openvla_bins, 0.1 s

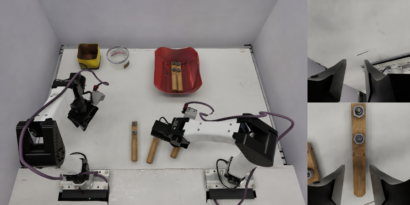R 113 161 966, 23 -3 97, 91 36 -21, 45. L -316 100 946, -1 50 87, 86 44 -25, 34. Camera 978, 0 -49 -87

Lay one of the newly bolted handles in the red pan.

128 129 130 128 128 128 128 128 128 128 128 128 128 98
